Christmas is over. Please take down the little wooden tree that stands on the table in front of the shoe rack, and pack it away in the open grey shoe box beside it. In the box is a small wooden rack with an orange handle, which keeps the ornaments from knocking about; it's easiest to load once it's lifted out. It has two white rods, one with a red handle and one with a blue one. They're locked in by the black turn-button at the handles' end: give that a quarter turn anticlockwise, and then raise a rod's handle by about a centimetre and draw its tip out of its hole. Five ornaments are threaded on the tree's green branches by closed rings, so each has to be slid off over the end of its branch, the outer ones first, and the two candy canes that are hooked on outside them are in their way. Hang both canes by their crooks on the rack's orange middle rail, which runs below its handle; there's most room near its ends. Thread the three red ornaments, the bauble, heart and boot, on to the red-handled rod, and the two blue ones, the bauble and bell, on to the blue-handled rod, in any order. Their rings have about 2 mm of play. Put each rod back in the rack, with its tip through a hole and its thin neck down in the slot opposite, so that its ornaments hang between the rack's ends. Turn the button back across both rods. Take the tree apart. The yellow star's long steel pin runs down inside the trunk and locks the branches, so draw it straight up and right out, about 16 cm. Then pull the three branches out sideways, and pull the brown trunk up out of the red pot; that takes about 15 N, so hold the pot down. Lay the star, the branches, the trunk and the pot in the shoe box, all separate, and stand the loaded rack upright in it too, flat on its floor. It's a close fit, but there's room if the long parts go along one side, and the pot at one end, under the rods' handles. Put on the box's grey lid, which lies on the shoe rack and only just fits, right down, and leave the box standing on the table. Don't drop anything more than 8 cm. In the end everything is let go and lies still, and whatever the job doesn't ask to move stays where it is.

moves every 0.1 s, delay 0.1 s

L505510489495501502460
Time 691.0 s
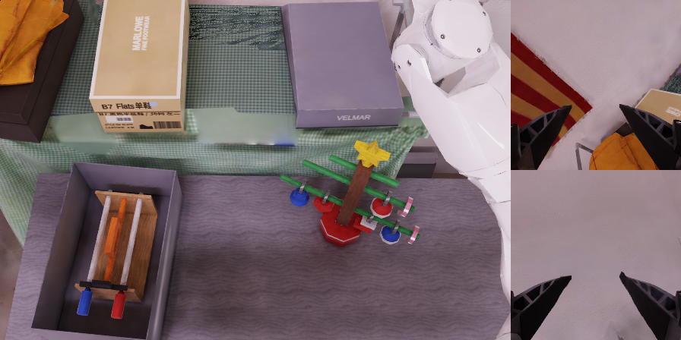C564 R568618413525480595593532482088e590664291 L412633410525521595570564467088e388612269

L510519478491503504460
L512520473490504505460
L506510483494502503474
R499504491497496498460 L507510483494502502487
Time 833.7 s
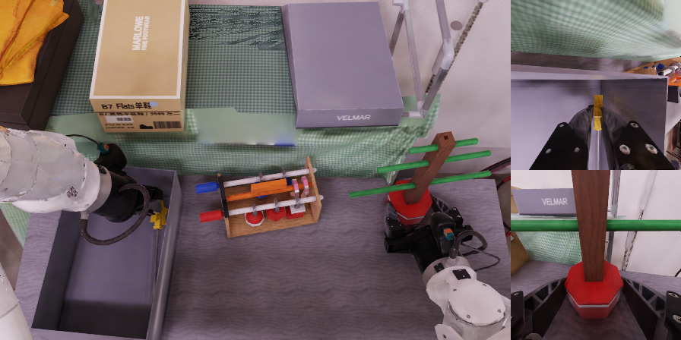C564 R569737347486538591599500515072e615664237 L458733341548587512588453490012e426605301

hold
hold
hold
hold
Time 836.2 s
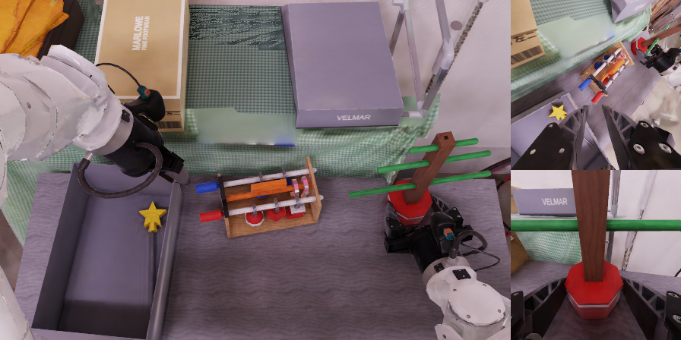C564 R569737347486538591599500515072e615664237 L472702342548588496574458447028e438588291

L537487503506509501500
L522492502504506501500
L523492502504506502500
L529490503505507502500
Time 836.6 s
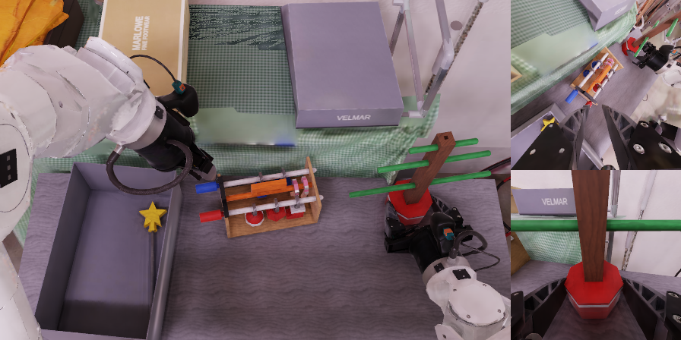C564 R569737347486538591599500515072e615664237 L483699342546589497569462438028e443586289

L537487502506509502500
L522492502504506501500
L522492502504506501500
L529490504505507501500
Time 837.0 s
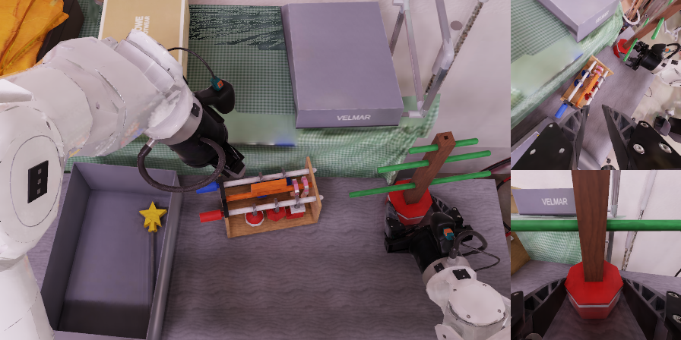C564 R569737347486538591599500515072e615664237 L494696342545589498563467430028e449584288

L537487504506509502500
L522492502504505502500
L522492502504505501500
L529490503504507501500
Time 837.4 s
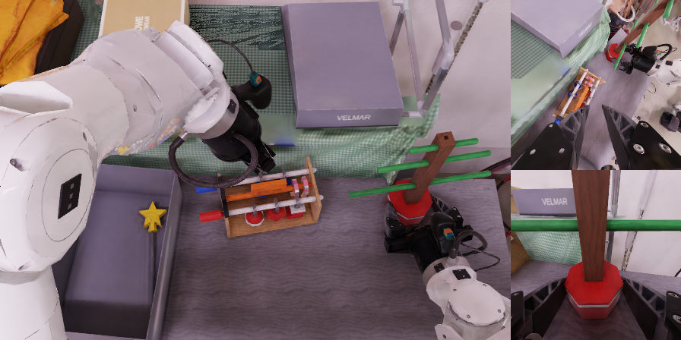C564 R569737347486538591599500515072e615664237 L505692343543590499557472423028e455584287

L537487503506509502500
L523492502504506501500
L522493502504506501500
L529491503505507502500
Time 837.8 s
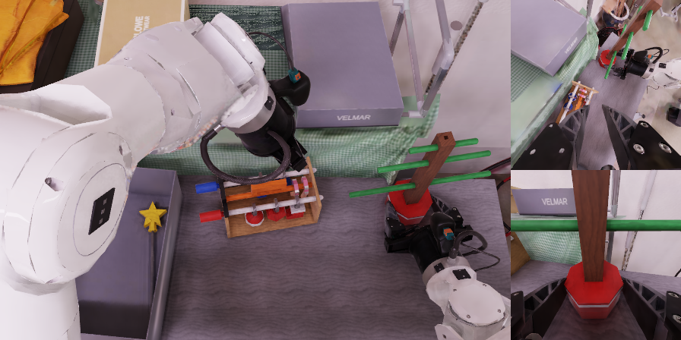C564 R569737347486538591599500515072e615664237 L516688344542591500550477416028e461584286

L537489501505509502500
L523493501504506501500e505503502
L523493502504506501500e503503503
L529491502504507501500
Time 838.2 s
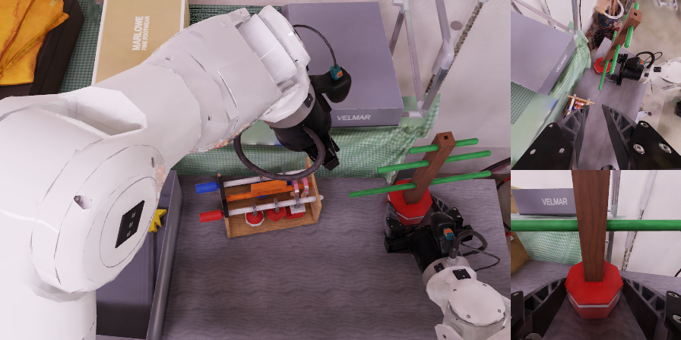C564 R569737347486538591599500515072e615664237 L526685344541591502542483411028e466585285

L537489502505509501500
L523494500503506501500
L523495501503506501500e503506506
L529492502505507502500e505509508
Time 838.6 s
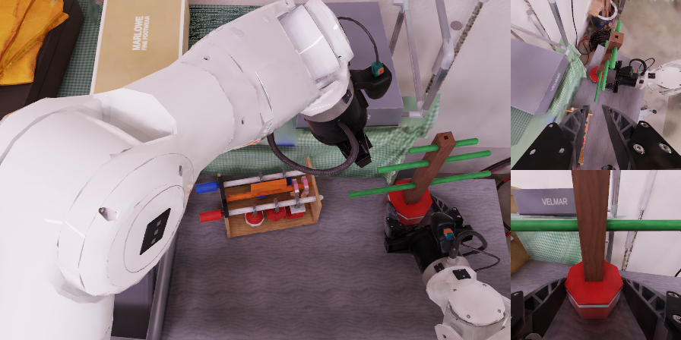C564 R569737347486538591599500515072e615664237 L537682344539592503533489406028e470587286

L536489501505508500500
L524494500503505500500
L519496500502504501500
L518496501502505501500e503509508
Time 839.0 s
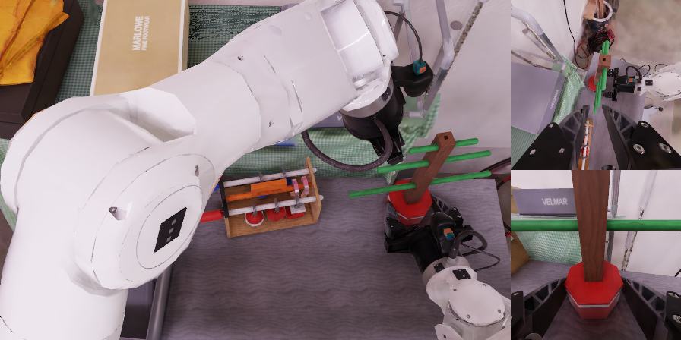C564 R569737347486538591599500515072e615664237 L547678344539592505526494404028e472590288

L519496500503505501500e500510510
L516497500502503499500
L512496501501502499500
L509497501501502500500
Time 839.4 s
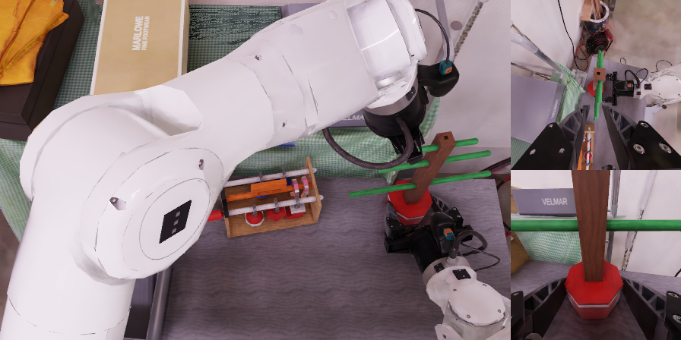C564 R569737347486538591599500515072e615664237 L553677345539592506521497402028e474593290

L509498499501502501500
L508499499501502501500e500506506
L509499499501503500500e498507507
L509498500
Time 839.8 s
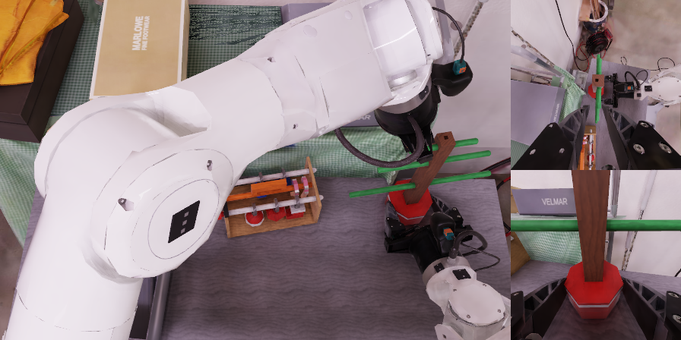C564 R569737347486538591599500515072e615664237 L557676344538592506517499402028e475594291

L505498500
L502500499
hold
hold
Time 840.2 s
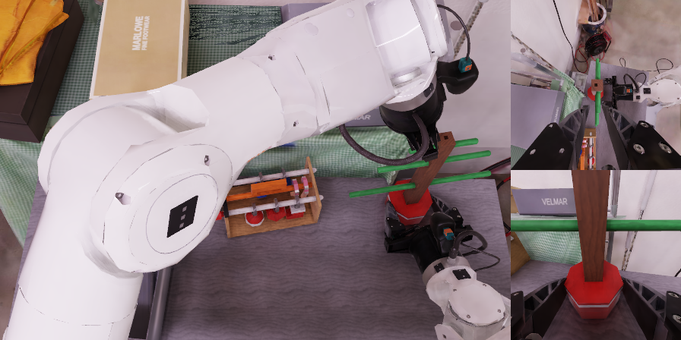C564 R569737347486538591599500515072e615664237 L558675345539592506517499401028e475596292

hold
L504511499501502501500
L507521499502503502500
L507524500
L507520501
L504511501500500500472e499510508
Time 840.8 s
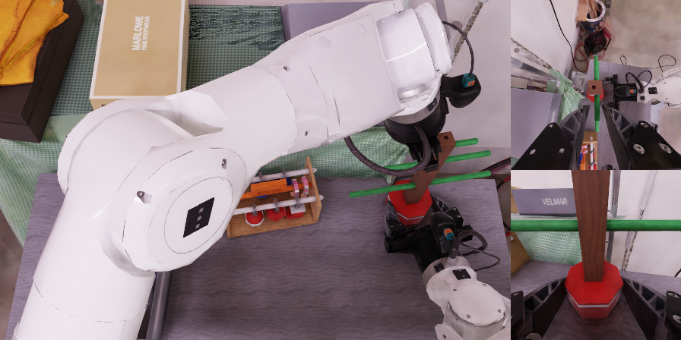C564 R569737347486538591599500515072e615664237 L560683345537593506515501401028e477599294

L502504500500500500472e496505506
L501500500500500499485
L500499501500500500493
L500499501500500500493
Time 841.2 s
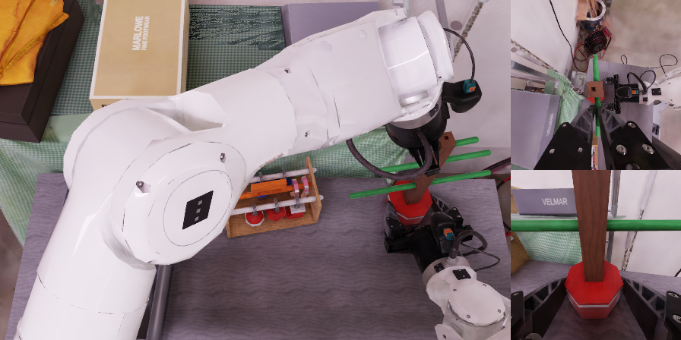C564 R569737347486538591599500515072e615664237 L561684344537593506514501401008e477600295

L500499501500499500493
hold
hold
L498500500500500498493
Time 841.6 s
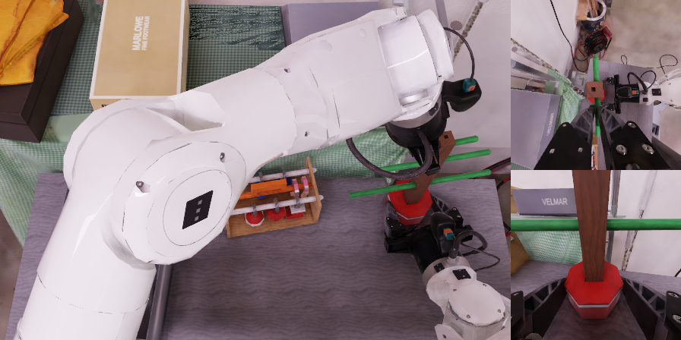C564 R569737347486538591599500515072e615664237 L561684344537593506515501401008e476600295

L495501499501500496493
L485501498501500497493
L477500496e473491504
L468500495e468489503
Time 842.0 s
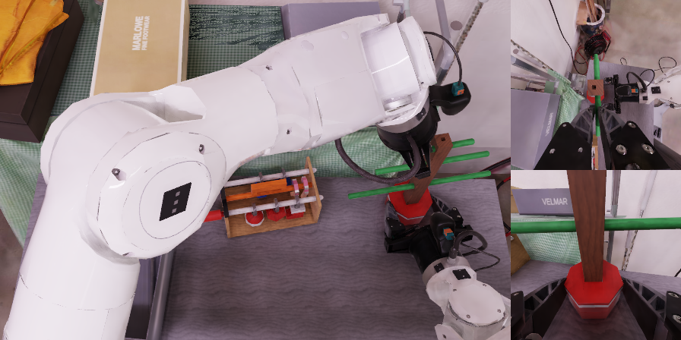C564 R569737347486538591599500515072e615664237 L556685344541591507514502401008e471597296

L464500494
L475500497
L475500497499497500494
L469501495499496500494
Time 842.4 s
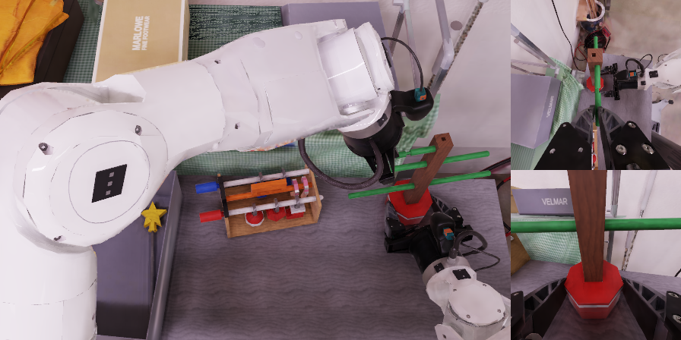C564 R569737347486538591599500515072e615664237 L546686341541591507515500401008e460594296

L471500496499496500494
L472501495499493500494
L469503492498489501494
L463505490497487501494
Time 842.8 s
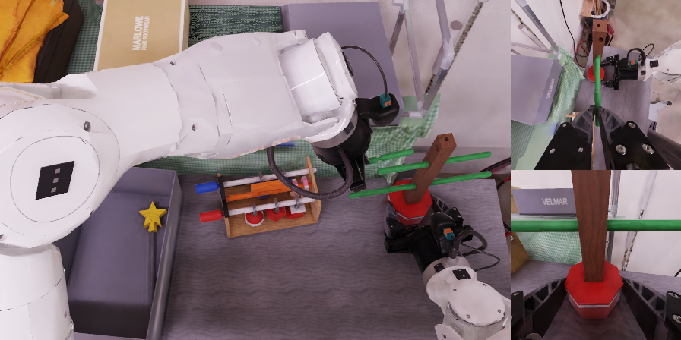C564 R569737347486538591599500515072e615664237 L534687339539592508525498403008e452590294

L475502493498492501494
L475502493498492500494
L470503492497489500494
L463505490496487501494
